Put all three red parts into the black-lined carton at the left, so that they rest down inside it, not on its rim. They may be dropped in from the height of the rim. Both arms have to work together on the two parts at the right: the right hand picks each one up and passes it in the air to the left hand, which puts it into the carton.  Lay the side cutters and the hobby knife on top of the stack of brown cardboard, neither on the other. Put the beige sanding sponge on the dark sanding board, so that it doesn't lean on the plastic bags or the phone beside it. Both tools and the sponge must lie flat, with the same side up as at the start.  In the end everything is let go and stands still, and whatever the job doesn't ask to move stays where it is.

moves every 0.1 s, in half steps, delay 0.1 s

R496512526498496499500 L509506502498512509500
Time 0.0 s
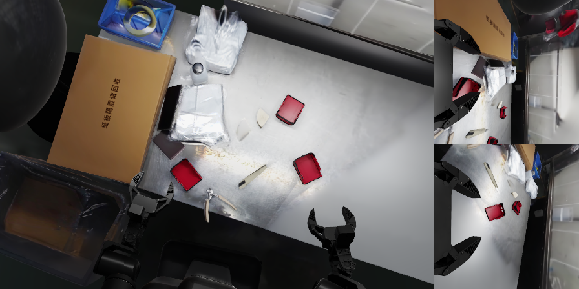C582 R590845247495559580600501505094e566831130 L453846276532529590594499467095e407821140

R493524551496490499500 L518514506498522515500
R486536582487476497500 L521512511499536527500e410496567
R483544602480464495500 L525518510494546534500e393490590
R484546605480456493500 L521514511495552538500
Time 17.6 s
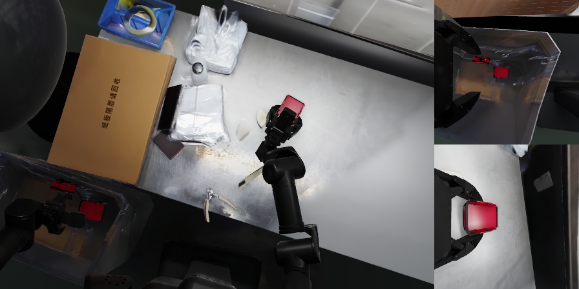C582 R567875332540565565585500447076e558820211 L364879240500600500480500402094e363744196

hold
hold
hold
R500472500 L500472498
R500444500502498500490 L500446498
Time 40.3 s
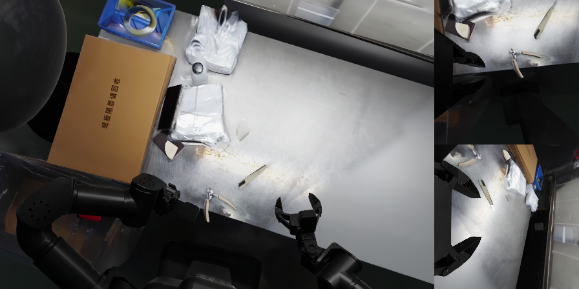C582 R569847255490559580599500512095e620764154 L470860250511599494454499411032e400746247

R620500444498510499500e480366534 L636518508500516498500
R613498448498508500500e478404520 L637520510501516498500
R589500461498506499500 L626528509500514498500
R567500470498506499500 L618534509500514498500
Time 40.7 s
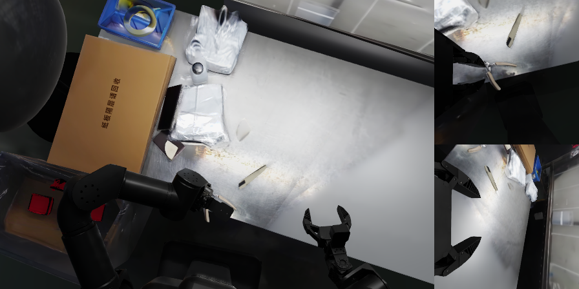C582 R591846246495560580600500506095e618741159 L496864251511599492444499417032e424751257

R532496488 L574542508500510498500
R511500495 L538544505500506498500
L509530504
L502512501e500518502
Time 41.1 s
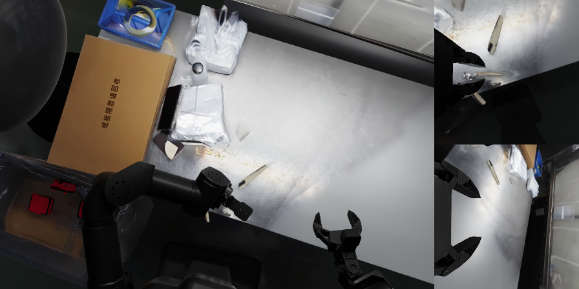C582 R595846244496560580600500505095e617738159 L507871252511599491440500420032e436756259

L499500504e494510501
hold
hold
hold
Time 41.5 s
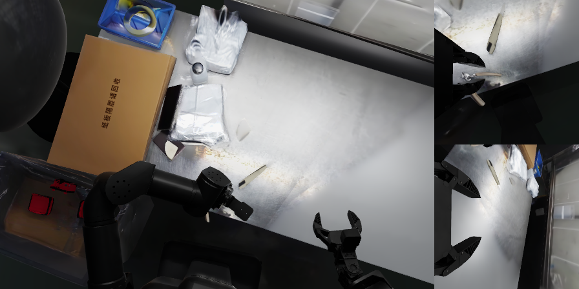C582 R595846244496560580600500505095e617738159 L507871252511599491440500420032e436758259

hold
L500506498
L501512496500498500500
L500514494
L503514495
L501516498
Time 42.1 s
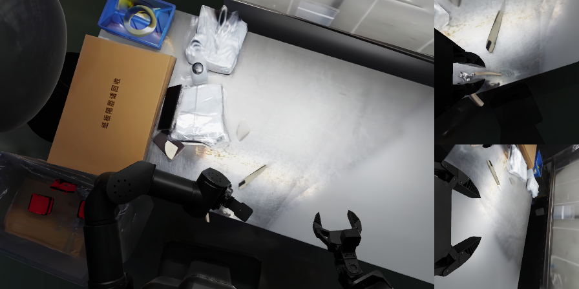C582 R595846244496560580600500505095e617738159 L507874251511599491440500420032e436760259

L500512500e494524501
L500510500e492524502
L501508498
L501510498
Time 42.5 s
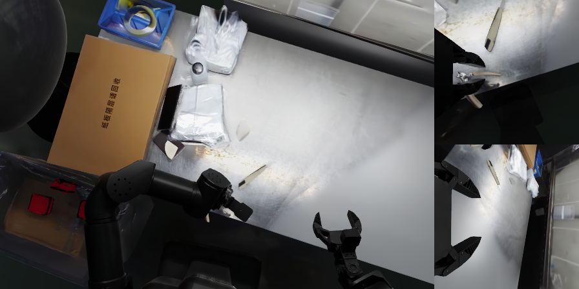C582 R595846244496560580600500505095e617738159 L507876251511599492440500420032e435763259

L500500500
hold
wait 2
L500498500500500500468
L500496500500500500468
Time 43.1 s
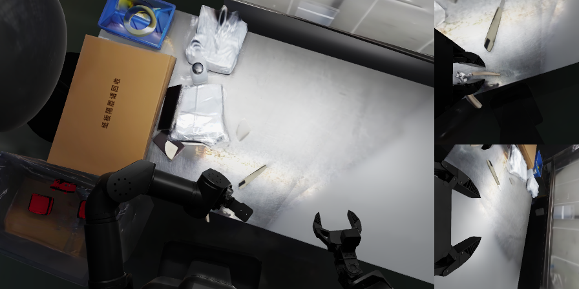C582 R595846244496560580600500505095e617738159 L507875251511599491440500420024e435763259

L500498502500500500476
L500496502500500500487
L500496502500500500487
L500498502500500500487
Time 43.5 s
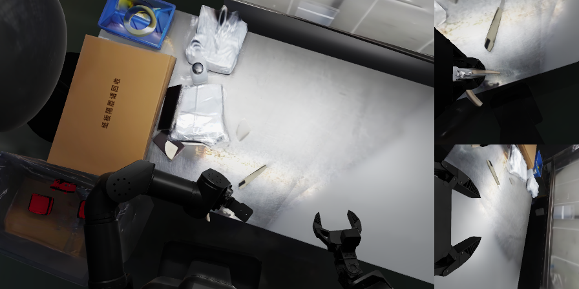C582 R595846244496560580600500505095e617738159 L507875251511599491440500420014e434761259

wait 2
L495472503500498500490
L491444506500496500490
L456430530502490500490
L419432548502484500490
L390446563502480500490
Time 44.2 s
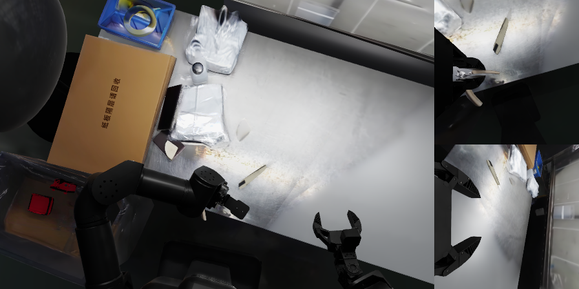C582 R595846244496560580600500505095e617738159 L498863256512599492446499416014e424755257

L386456564502478500490
L381466566500476500490
L381468566500476500490
L377474567502474500490
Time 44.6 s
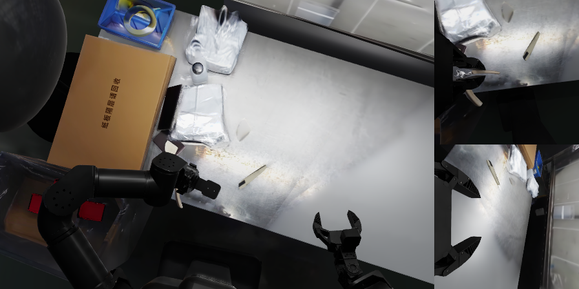C582 R595846244496560580600500505095e617738159 L474856269513599493460499408014e402749249

L379476566502474500490
L379482566500472500490
L378484571502472500490
L376490571502474500490
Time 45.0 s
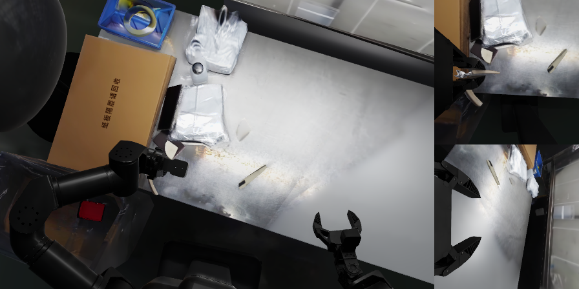C582 R595846244496560580600500505095e617738159 L449852282514599496477500403014e385749238

L376494571500474500490
L379504568500474500490
L383512567502478500490
L415526547500484502490
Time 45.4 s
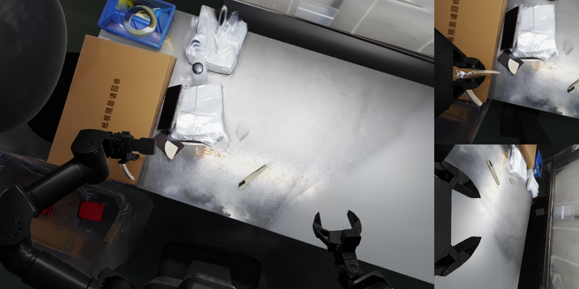C582 R595846244496560580600500505095e617738159 L426852295515599499493500400014e378753232

L445538529500486502490
L478540510500494500490
L490536502
L500520500
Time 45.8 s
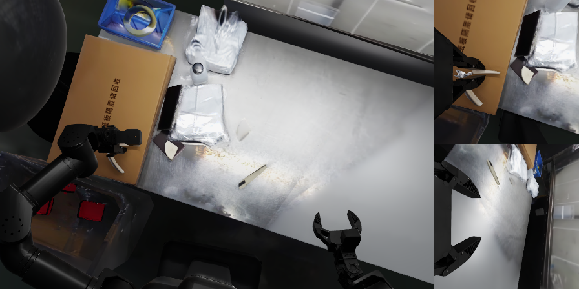C582 R595846244496560580600500505095e617738159 L419860298514599500499500400014e377755232

L500506502
L501498504
hold
hold
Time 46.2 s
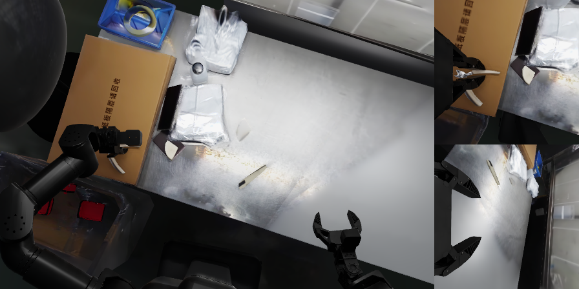C582 R595846244496560580600500505095e617738159 L419860298514599500499500400014e377756232

L500498502500500500514
L500498502500500500513
L500472502500498500511
L502448500
L542444493501494498515
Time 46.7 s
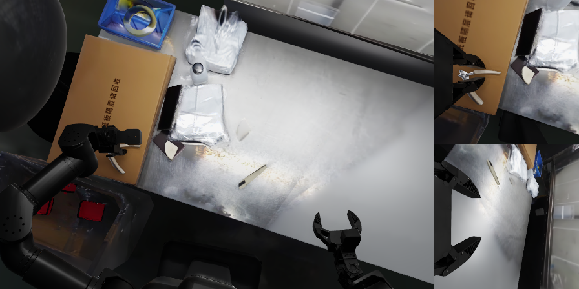C582 R595846244496560580600500505095e617738159 L419855298514599499500499400025e378754232

L578456484501488498514
L615472474501488498511
L629484471503486497505
L635498463501486496500
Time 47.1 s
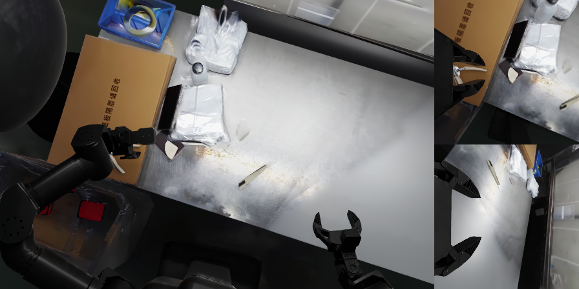C582 R595846244496560580600500505095e617738159 L439849295516599503512501401039e383751236

L633504464499486496500
L634508466499484496500
L632512468501482496500
L631516470501482496500
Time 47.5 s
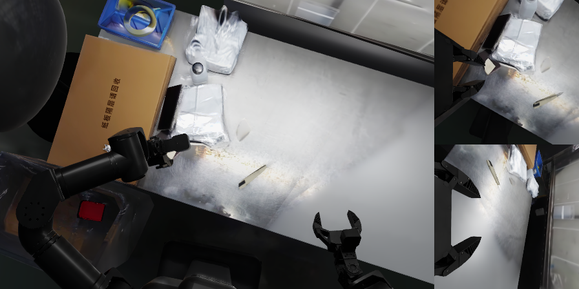C582 R595846244496560580600500505095e617738159 L466850288519598506525501403040e396752247

L631518470501482496500
L629520471501480496500
L628522469501480496500
L628526469499482496500
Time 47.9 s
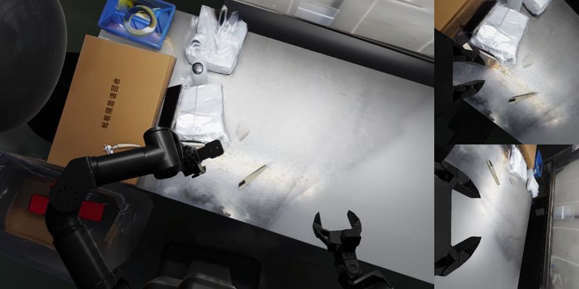C582 R595846244496560580600500505095e617738159 L493854282521597511539502408040e414756255

L629530471499482496500
L627534471501482496500
L624538470501484498500
L614548471500486498500
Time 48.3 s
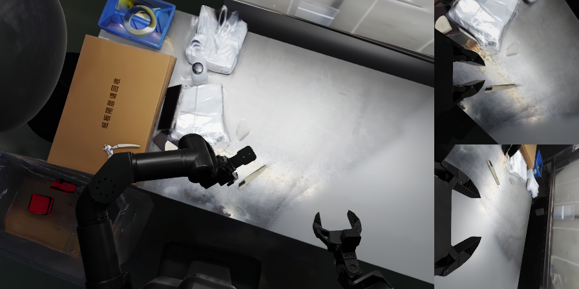C582 R595846244496560580600500505095e617738159 L519860276522597514550501414040e434763259

L607552474499486496500
L564556485500490498500
L529554491500494500500
L504534501
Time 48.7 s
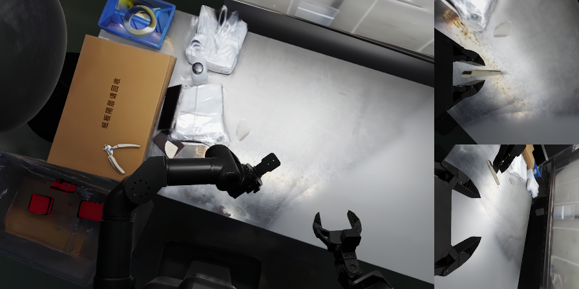C582 R595846244496560580600500505095e617738159 L534870273523596516557500418040e448770258

L500514498e500518498
Le494512500
hold
hold
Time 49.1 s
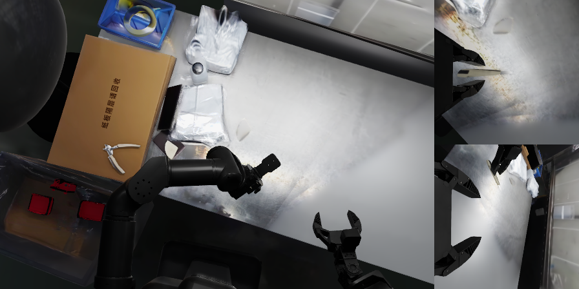C582 R595846244496560580600500505095e617738159 L534871272523596515557500418040e449773258

hold
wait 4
L497512497
L494522493
L494518493500502500466
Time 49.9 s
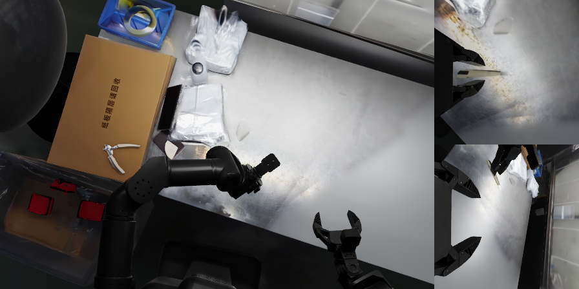C582 R595846244496560580600500505095e617738159 L533873273522596516557501418040e448774258

L499508494500502500466
L501502496500500498474e494516500
L501502496500500498483e496516499
L501502496498500500483
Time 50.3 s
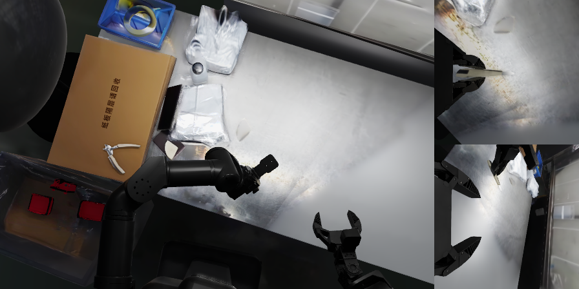C582 R595846244496560580600500505095e617738159 L533874273523596516557500418023e448776257

L503502495498502500483
L501502496
hold
hold
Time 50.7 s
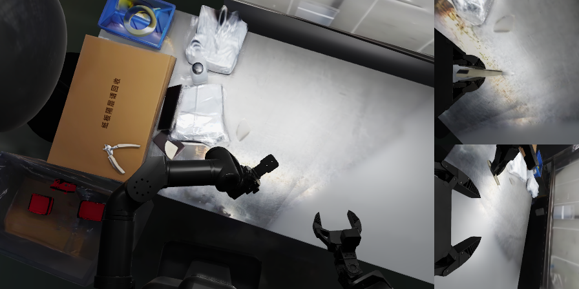C582 R595846244496560580600500505095e617738159 L533874272523596516556500417023e447776258

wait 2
L494474501500498500490
L491448504
L457430532502494500490
L421432553502490500490
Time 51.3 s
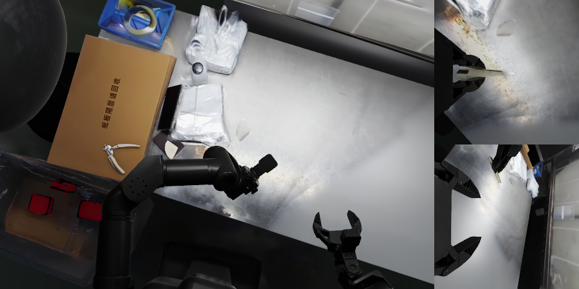C582 R595846244496560580600500505095e617738159 L529867273522596515558500418023e441772258

L392444571502486500490
L390452570501486498490
L386460571501484498490
L384464571502484500490
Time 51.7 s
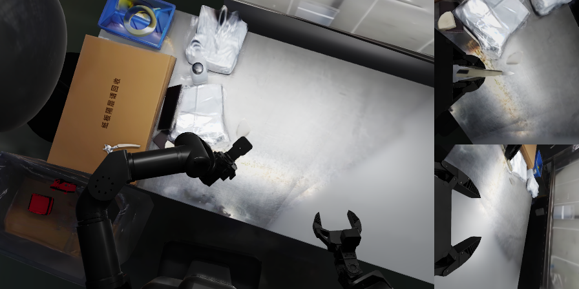C582 R595846244496560580600500505095e617738159 L506858287520596518566500425023e423766258

L382468572502484500490
L380472572502484500490
L381476574500482500490
L379476577500482500490
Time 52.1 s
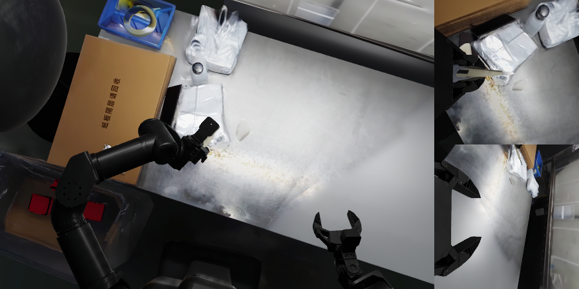C582 R595846244496560580600500505095e617738159 L482854300518596520574500433023e408762254

L378480579502482500490
L377482577502482500490
L377488575502482500490
L375492576502482500490
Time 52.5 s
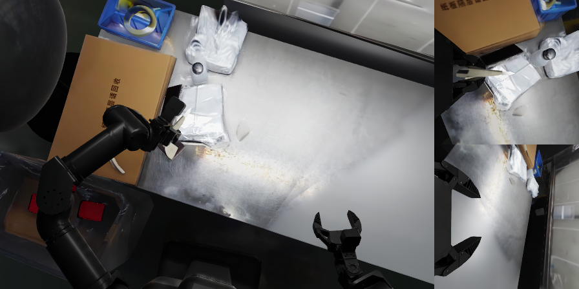C582 R595846244496560580600500505095e617738159 L457852315516596522581500441023e399761250

L378502573502484500490
L384508571502484500490
L418520550500488500490e505500503
L446532530500490500490e510506506
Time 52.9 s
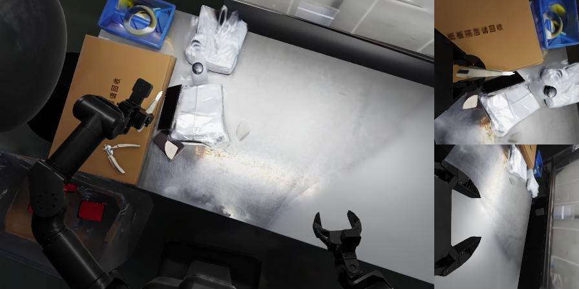C582 R595846244496560580600500505095e617738159 L435854327514596524587500450023e397761249

L479532514
L492530508
L503518503
L503504503
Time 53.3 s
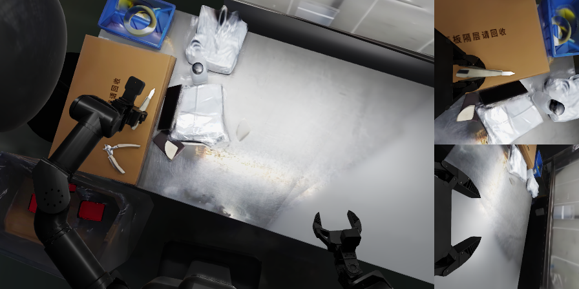C582 R595846244496560580600500505095e617738159 L432860329514596524587500452023e398763250

hold
hold
L500498502500500502514
L500498502500500502513
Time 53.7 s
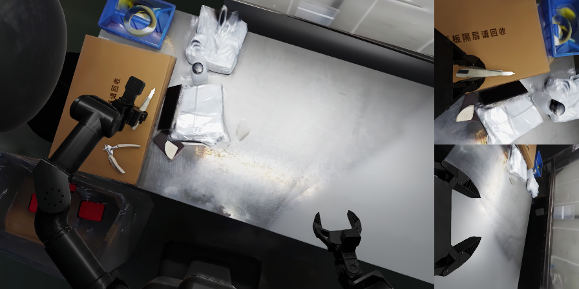C582 R595846244496560580600500505095e617738159 L432860329513596524587500452024e398763250

L500470500500500500511
L500444500
L496416478502500500540
L493408448502500500540
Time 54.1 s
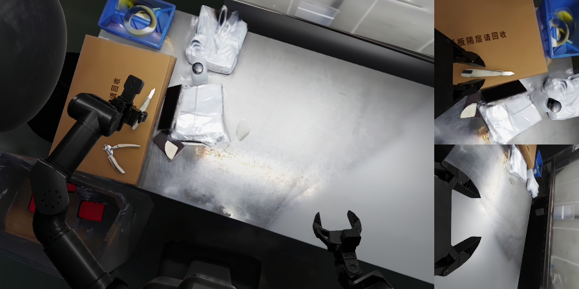C582 R595846244496560580600500505095e617738159 L432852327512596523588501452043e395760248

L493422448501500498540
L498440461503502497533
L499468482502502500522
L501486496502502500512
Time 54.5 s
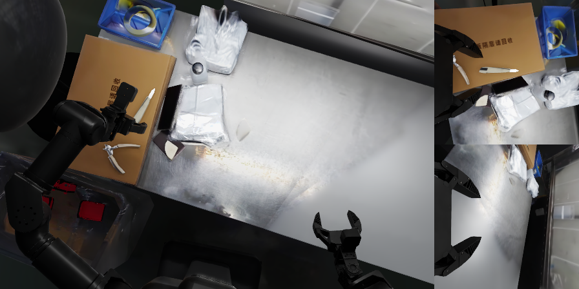C582 R595846244496560580600500505095e617738159 L430841318513596524588500452090e387756242

L502494501
L502494501
L502494501
L502494501
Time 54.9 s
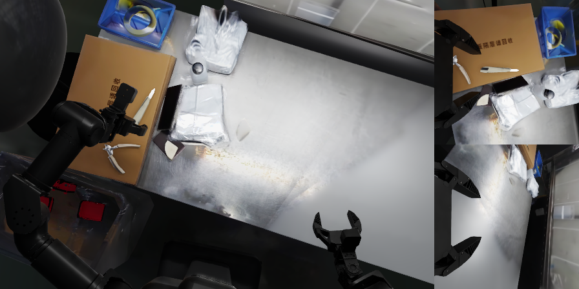C582 R595846244496560580600500505095e617738159 L430841318513596524587500451095e387755241

hold
hold
hold
hold
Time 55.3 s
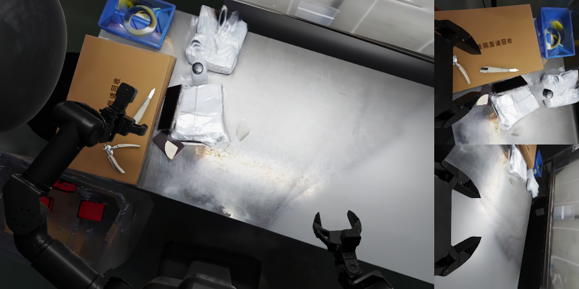C582 R595846244496560580600500505095e617738159 L430840318513596524587500451095e387755241

hold
hold
hold
hold
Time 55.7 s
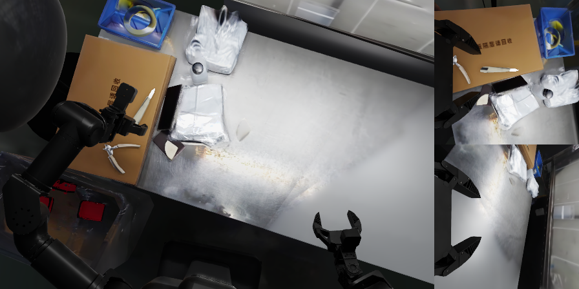C582 R595846244496560580600500505095e617738159 L430840318513596524587500451095e387755241

hold
hold
hold
hold
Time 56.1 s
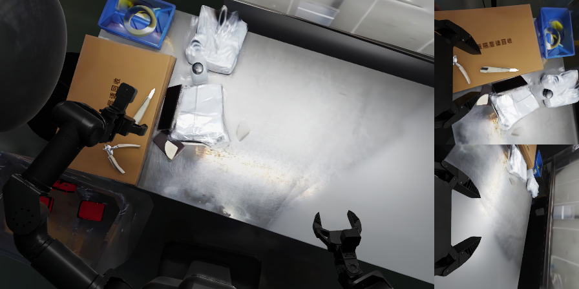C582 R595846244496560580600500505095e617738159 L430840318513596524587500451095e387755241

hold
hold
hold
hold
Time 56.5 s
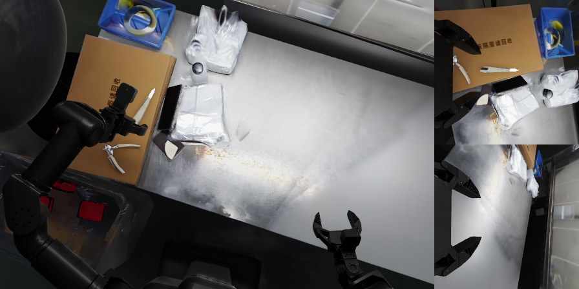C582 R595846244496560580600500505095e617738159 L430840318513596524587500451095e387755241

done
